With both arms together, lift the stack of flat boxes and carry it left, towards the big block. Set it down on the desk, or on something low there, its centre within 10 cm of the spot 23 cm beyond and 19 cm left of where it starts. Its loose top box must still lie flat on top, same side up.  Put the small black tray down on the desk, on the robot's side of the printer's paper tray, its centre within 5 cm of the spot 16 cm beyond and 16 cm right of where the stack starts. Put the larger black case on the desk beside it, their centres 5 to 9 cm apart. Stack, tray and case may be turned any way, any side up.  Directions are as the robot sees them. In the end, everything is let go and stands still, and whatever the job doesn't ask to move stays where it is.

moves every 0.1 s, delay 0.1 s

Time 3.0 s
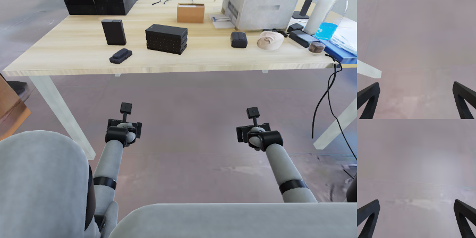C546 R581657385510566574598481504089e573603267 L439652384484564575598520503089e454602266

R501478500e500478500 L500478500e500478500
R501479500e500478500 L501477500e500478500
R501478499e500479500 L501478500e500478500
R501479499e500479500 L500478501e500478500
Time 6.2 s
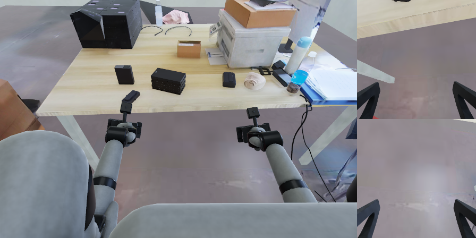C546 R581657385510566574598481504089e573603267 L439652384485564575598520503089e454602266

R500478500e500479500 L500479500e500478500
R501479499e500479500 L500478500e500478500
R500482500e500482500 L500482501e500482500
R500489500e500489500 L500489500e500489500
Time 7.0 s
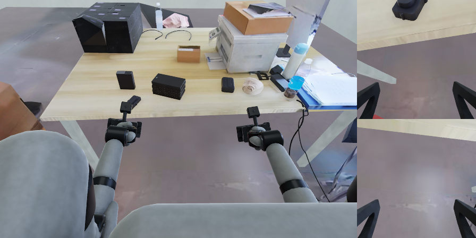C546 R581656385510566574598481504089e573603267 L439651384484564575598520503089e453602266

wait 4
R495496495499495500500 L503497495499503500500
R489494490498491500500 L506495489498505499500
R477491481497482501500 L511492478497510499500
R468491473495476501500 L517493469495513499500
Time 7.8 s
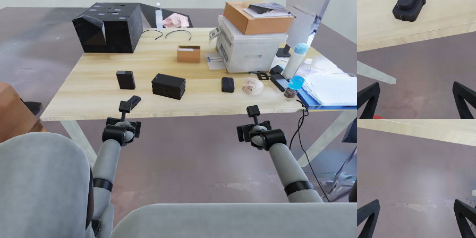C546 R578653383503567574597481513089e578602264 L440648381488565575598519498089e450602263

R464487465493470499500 L520491459493517500500
R460484461493466498500 L522489454492519500500
R458482460493464497500 L523487453492520501500
R459483459493464497500 L521488453492520501500
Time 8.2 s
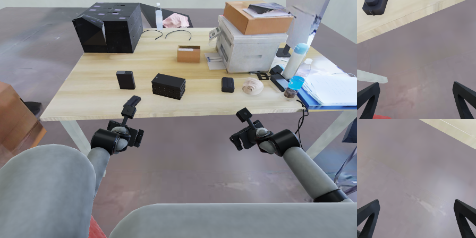C546 R561647369473573563582483555089e593595257 L450643366507571570595517473089e439600250

R458481460494464496500 L520487453492520502500
R459476464496463495500 L519486453492520503500
R462477467497465495500 L520487455493519503500
R467479470498469494500 L518489458493517503500
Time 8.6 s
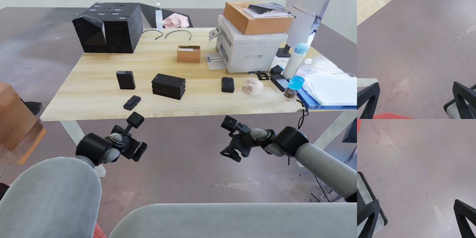C546 R543640351450580535543488590089e607582259 L459636348524578557583514445089e426590241

R474482477499475495500 L515492466494514502500
R478484483500480497500 L508492476497511503500
R480487484500480496500 L504490480498511505500
R475486479499478496500e502480517 L507489476497512505500
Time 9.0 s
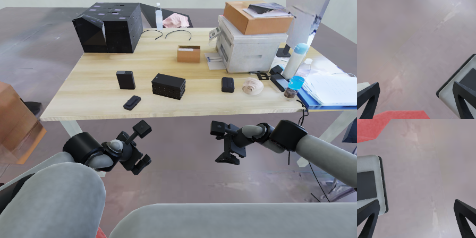C546 R532635341447584514510489599089e610573264 L468633334534582545570509429089e411569244

R476485482500480497500e501481517 L503487481498511506500
R482485488502482496500 L502482491501509505500
R487489491502486497500 L503484496502508503500
R488492491500489499500 L503489496501506502500
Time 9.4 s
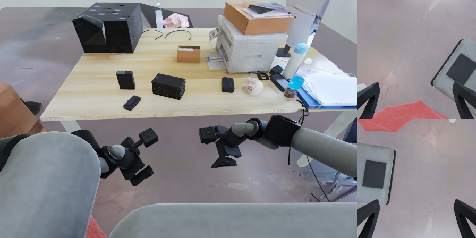C546 R524630333450586500483490598089e610567270 L472630324536586535559508420089e406545254

R492495495500494499500 L502493500502503501500
R496496499e499494505 L501496502
R498498500e500495503 L500498503
R499498501 L500499502
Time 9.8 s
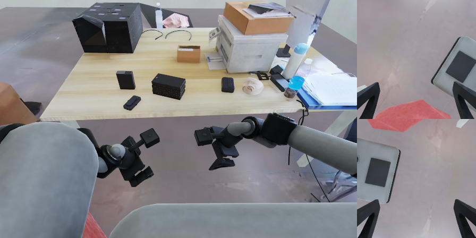C546 R521629330451587496476491597089e610566271 L472629323537587534556508418089e406541254

L500498502
L500498502
L500498501
L500499501
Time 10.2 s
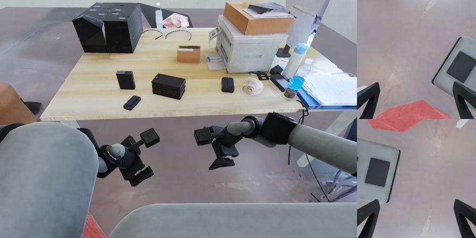C546 R521628330451587496475491596089e610566272 L472628323537586534556509418089e406541254

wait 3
B505500500
B510501500
B515501501
B518501501
